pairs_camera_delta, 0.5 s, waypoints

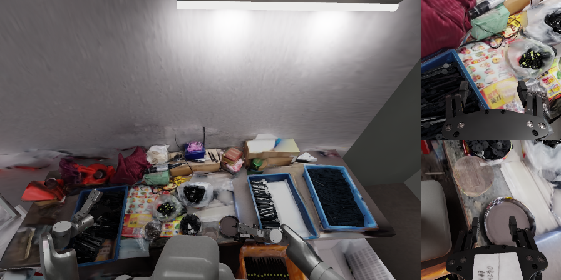R 128 488 1084, -73 19 66, 21 -85 48, 44. L -479 323 1004, 31 -14 94, 92 31 -26, 70. Camera 1218, 4 -70 -71

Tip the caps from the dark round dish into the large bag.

done
